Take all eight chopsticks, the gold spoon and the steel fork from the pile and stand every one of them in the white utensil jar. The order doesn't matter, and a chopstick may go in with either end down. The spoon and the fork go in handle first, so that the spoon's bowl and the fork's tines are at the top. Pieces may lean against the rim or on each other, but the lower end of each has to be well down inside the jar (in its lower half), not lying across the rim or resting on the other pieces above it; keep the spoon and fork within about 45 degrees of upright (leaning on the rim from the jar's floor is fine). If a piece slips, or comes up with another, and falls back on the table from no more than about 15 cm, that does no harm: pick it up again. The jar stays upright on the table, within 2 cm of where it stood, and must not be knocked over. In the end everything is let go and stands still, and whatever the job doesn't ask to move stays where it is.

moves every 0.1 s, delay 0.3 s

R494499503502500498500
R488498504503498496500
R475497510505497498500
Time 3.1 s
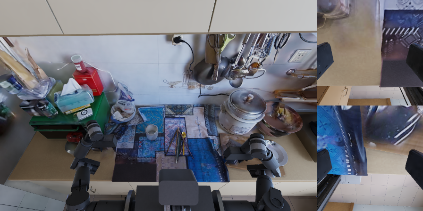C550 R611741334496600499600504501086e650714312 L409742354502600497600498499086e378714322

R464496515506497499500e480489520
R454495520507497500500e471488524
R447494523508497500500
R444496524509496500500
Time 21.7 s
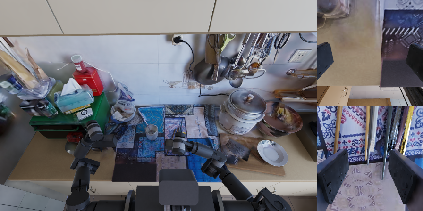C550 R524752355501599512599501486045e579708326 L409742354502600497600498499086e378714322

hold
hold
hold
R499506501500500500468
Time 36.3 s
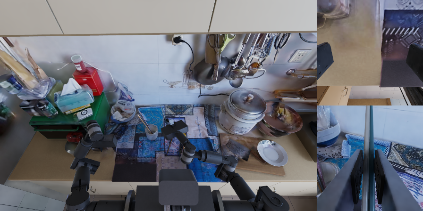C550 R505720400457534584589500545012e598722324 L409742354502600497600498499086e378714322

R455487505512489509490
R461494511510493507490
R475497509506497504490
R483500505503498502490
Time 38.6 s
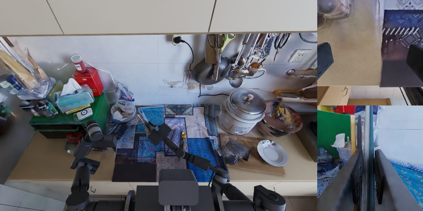C550 R475730400432497573573500569012e587734312 L409742354502600497600498499086e378714322

hold
hold
hold
hold
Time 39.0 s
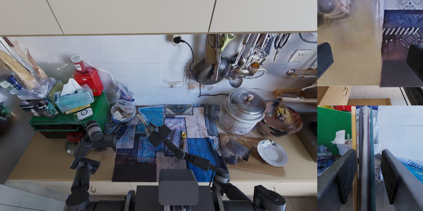C550 R475732400432498573573499568027e588734312 L409742354502600497600498499086e378714322

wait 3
R504498496499500499500
R508497491498501498500
R519495482494503496500
R529494475491505494500e531500508
R539502473485509491506e530490517
R544508479482512487506
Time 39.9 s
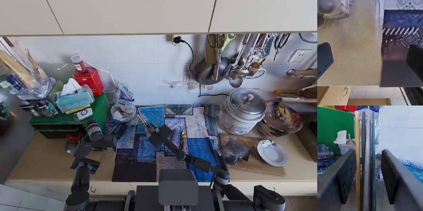C550 R478730397433500574574497567027e590735311 L409742354502600497600498499086e378714322

R542511485481513487505
R538514490481514488500
R536514493480515489505
R534513493479514490500
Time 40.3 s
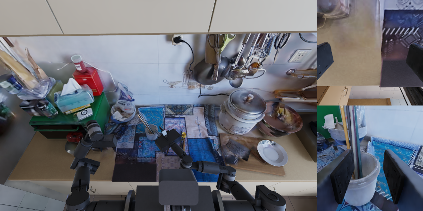C550 R494730388446526580583499556033e598733315 L409742354502600497600498499086e378714322

R534514493479514492505e484480512
R535515493479514493500e487479511
R536513494479514494505
R535514494479515495500
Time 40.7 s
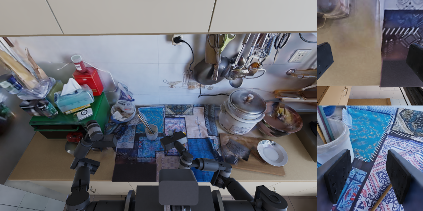C550 R510737384471558576593500536040e591727319 L409742354502600497600498499086e378714322

R534514493479514496500
R534513493478514497500
R534513494478515499507e502481511
R534513493478515500507e507481512
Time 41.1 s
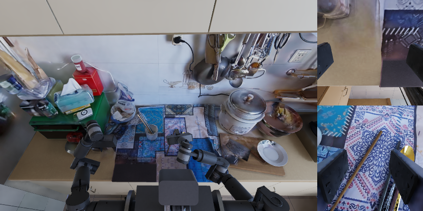C550 R528744381494584555599500512046e586718323 L409742354502600497600498499086e378714322

R527515495479512501500
R517518495480509502500
R506516497486504501500
R498512499492501501500
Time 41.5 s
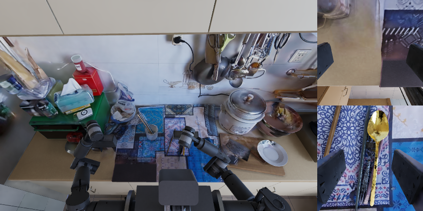C550 R540750379502596528600500493053e586712327 L409742354502600497600498499086e378714322

R497505500496500501500
hold
hold
hold
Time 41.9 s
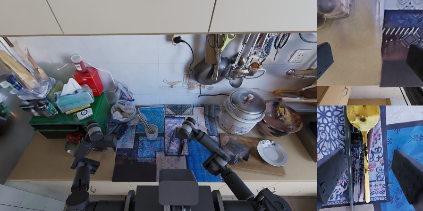C550 R543756378502599510599500487053e585709328 L409742354502600497600498499086e378714322

hold
R498506501500498500463
R496512502500497500463
R497514501500498500486
R499513500
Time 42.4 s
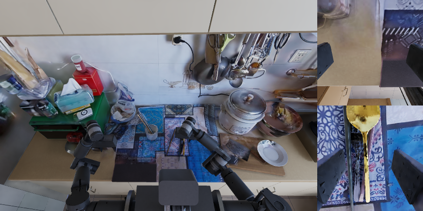C550 R543756378501600510599500487042e585708328 L409742354502600497600498499086e378714322

R500507500
Re504498502
Re504497502
hold
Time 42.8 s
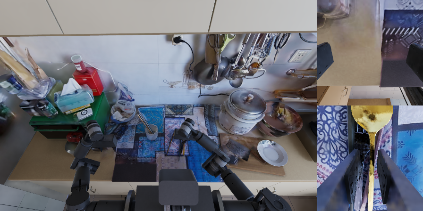C550 R541760378500600510600501490018e585710327 L409742354502600497600498499086e378714322

hold
R500500500500500500483
R500500500500500500483
hold
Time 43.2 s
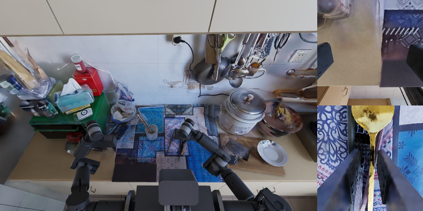C550 R541761379500599510600501491017e586710328 L409742354502600497600498499086e378714322

hold
hold
hold
hold
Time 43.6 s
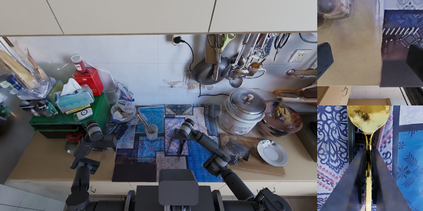C550 R541761379500599510600501491005e586709328 L409742354502600497600498499086e378714322

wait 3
R500493500502500500496
R500486501504500499496
R497473502508494499496
R493462502513488500496
R485458504517483501496
R480460505518480501496
R471462507519481503496
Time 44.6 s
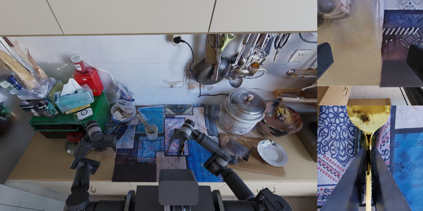C550 R540753378500598519600501496005e587709328 L409742354502600497600498499086e378714322

R463462509520481504496
R454465509521482506496
R448468509520483508496
R445468510520482510496
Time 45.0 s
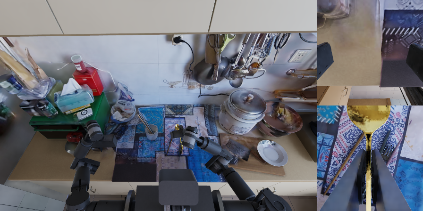C550 R529735381488589544597501525005e589708329 L409742354502600497600498499086e378714322

R444468510520483511496
R443471512519484512496
R443473514518484512496
R449483517514489511496
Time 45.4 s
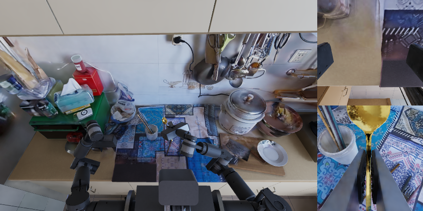C550 R507720386463568563586501550005e588708329 L409742354502600497600498499086e378714322

R456492519511493510496
R471498515507496506496
R482501509504498503496
R492501505
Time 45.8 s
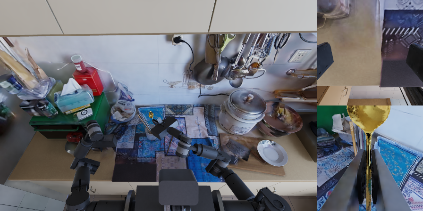C550 R484711393441544567575500566005e586711327 L409742354502600497600498499086e378714322

R498500501
hold
hold
R500507500
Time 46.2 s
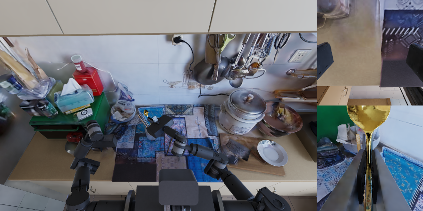C550 R477711397437538568573499568005e583713325 L409742354502600497600498499086e378714322

R500514499
R501525498
R503534498
R503537498
R502537498
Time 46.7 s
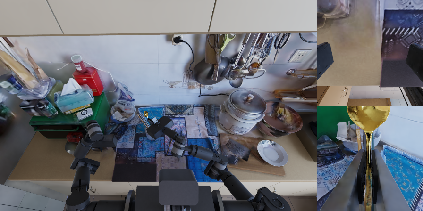C550 R477715396437538568573499568005e584715324 L409742354502600497600498499086e378714322

R502529498
R501519499e507504499
R500510500500500500536e505499502
R501503501500500499536
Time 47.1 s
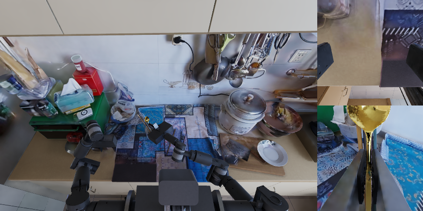C550 R478729395437538568573499568005e586723320 L409742354502600497600498499086e378714322

R500500500500500500517
hold
hold
hold
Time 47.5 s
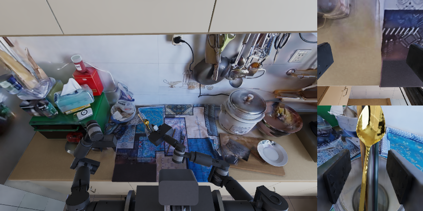C550 R478734395437538568573500568040e588724320 L409742354502600497600498499086e378714322

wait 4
R505498495499500499500
R509497491498501498500
R519495483495503496500
R528492476493505494500
R539497482491510492500
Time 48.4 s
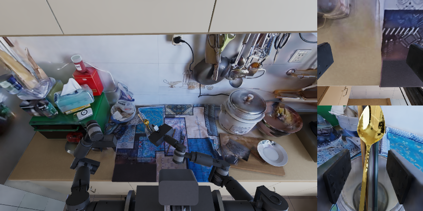C550 R479734393438539567573500568040e589724320 L409742354502600497600498499086e378714322

R546504489489515491500
R546510500487519492505
R545516509487521493505
R546518513487522494505
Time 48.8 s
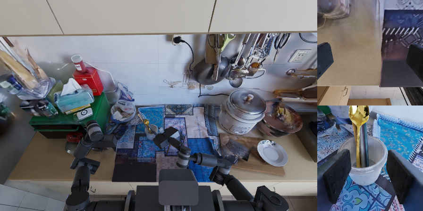C550 R493732386451553569581499559040e590723322 L409742354502600497600498499086e378714322

R544518514487521495500
R543518513486521496500e496485507
R544518513486522498500e497484508
R543516513486521499506
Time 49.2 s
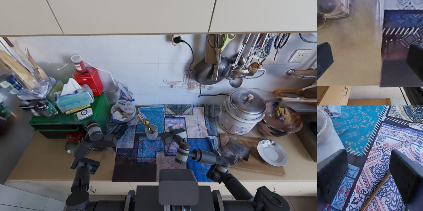C550 R514739390479571567595500530047e587719323 L409742354502600497600498499086e378714322

R541516512486520500506
R528518509487515500500
R516519506488510501500
R504515502490505502500
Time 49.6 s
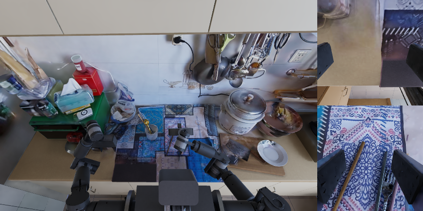C550 R533747395501584554600500498052e585713326 L409742354502600497600498499086e378714322

R497511500493501501500
R497506500497500500500
hold
hold
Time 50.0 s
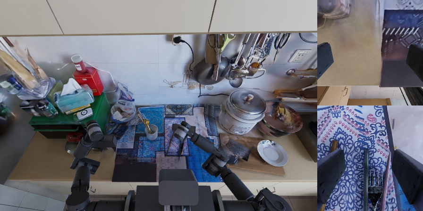C550 R540755397507592538599499484053e583708327 L409742354502600497600498499086e378714322

hold
hold
R500505500499500500463
R500510500500500500463
R500513500500500500485
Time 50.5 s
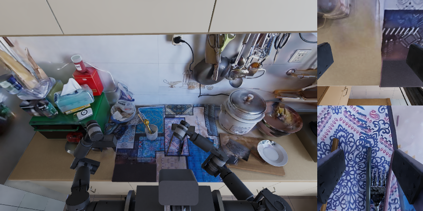C550 R539756397506593537599499484053e582707327 L409742354502600497600498499086e378714322

R500515500
R500512500
R500508500
R501504500e505499502
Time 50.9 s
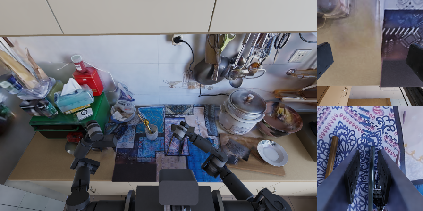C550 R538759398506593537599500485018e581708327 L409742354502600497600498499086e378714322

Re505498503
hold
hold
hold
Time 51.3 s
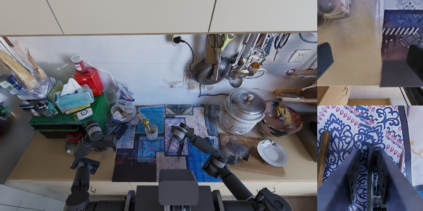C550 R538762397506593536599500485017e582710326 L409742354502600497600498499086e378714322

R500500500500500500483
R500500500500500500483
R500501500500500500495
R500500500500500500495
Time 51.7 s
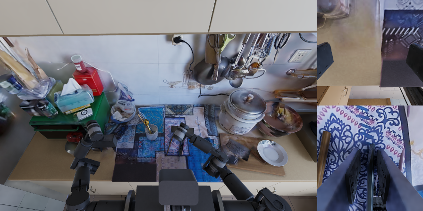C550 R538762397506593536599500485012e582709327 L409742354502600497600498499086e378714322

R500500500500500500495
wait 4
R500493501502500500495
R500486501503500500495
R497472500506495499495
R494458501509490499495
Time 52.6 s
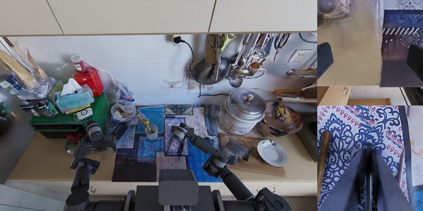C550 R538762397506593537599500485006e583709327 L409742354502600497600498499086e378714322

R488447501512484500495
R483441501515480500495
R475440501518480502495
R468443500519481503495
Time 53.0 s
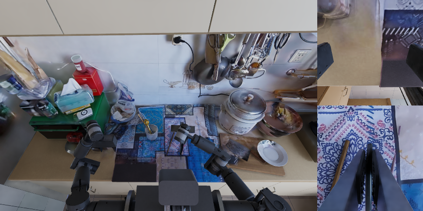C550 R536748397502588547600500496006e586708328 L409742354502600497600498499086e378714322

R459447500520483505495
R454452500520485506495
R452453498521485508495
R453454498521485509495
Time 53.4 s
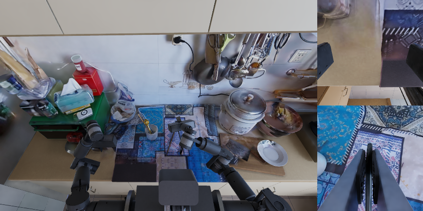C550 R524723398483573567597500525006e589707329 L409742354502600497600498499086e378714322

R451453498520485510495
R452453498519485511495e495510495
R450456501519485512495e493512493
R448460504518486514495
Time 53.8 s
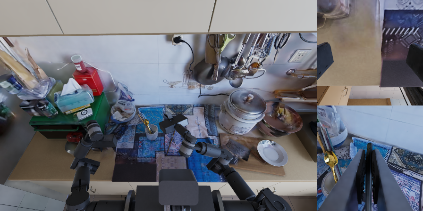C550 R503701398458545579588500547006e588708329 L409742354502600497600498499086e378714322

R454475510515490512495
R458488515511493509495
R471496513507496505495
R483499507504498503495
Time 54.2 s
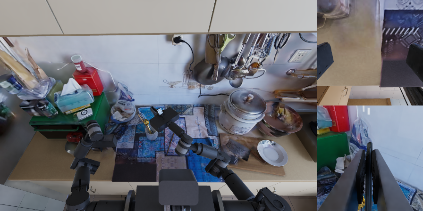C550 R482684400437513576577500564006e585711327 L409742354502600497600498499086e378714322

R492500503502499502495
R498500500
hold
hold
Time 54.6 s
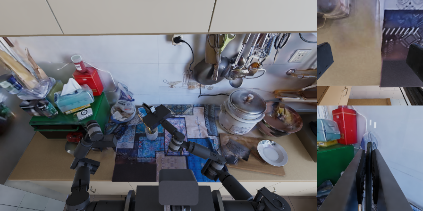C550 R471682405432501573573499568006e579712324 L409742354502600497600498499086e378714322

hold
R500506499
R501513499
R501524499
R501532498
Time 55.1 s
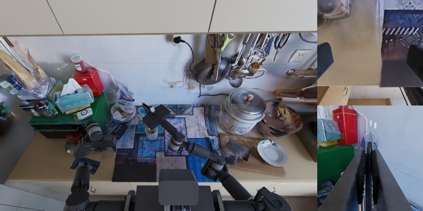C550 R471683405432501573573499568006e579713323 L409742354502600497600498499086e378714322

R502536498e508517493
R503535498e509515494
R503527499
R501519499
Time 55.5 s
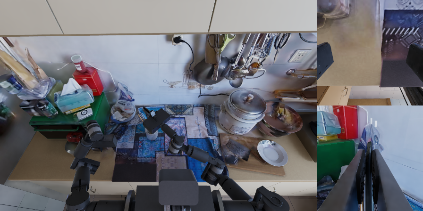C550 R471693403432500573573500568006e580720320 L409742354502600497600498499086e378714322

R500509500500500500516
R500503500500500500516e503498503
R500500500500500500506e503496504
hold
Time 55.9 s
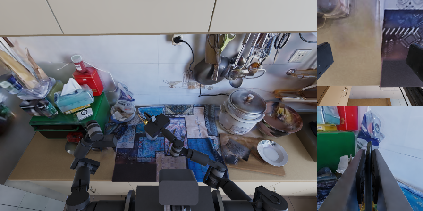C550 R471704403432501573573499568010e582725318 L409742354502600497600498499086e378714322

hold
hold
hold
hold
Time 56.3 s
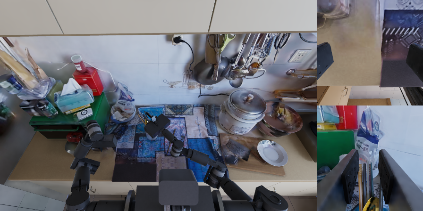C550 R471705403432501573573500568021e582725318 L409742354502600497600498499086e378714322

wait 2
R504498496499501499500
R508497492498501498500
R519496483495503496506
R527493475493504494506
R537503478490508491507e517489512
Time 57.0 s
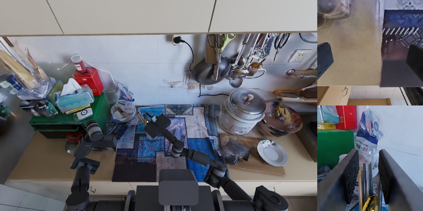C550 R473704402432502574574500568021e584724319 L409742354502600497600498499086e378714322

R544511483487512490506
R546523494485516489506
R544530500484517490500
R543533502483518491505
